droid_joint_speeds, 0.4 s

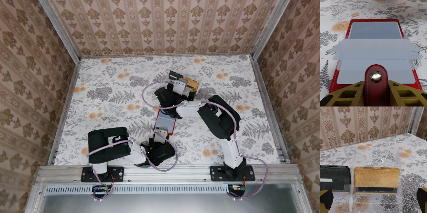R joints 45 119 68 9 71 37, 424 -103 110, 84 -50 -21, -50 -86 5, 94. L joints -78 106 30 29 -55 -40, 200 18 17, 88 -20 -42, -24 -97 -3, 21. Camera -166 -1 954, 49 3 -87, 0 -100 -3

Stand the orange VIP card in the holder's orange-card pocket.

[0.00, 0.00, -0.04, 0.09, -0.01, -0.05, 0.00, 0.00, 0.00, 0.00, 0.00, 0.00, 0.00, 1.00]
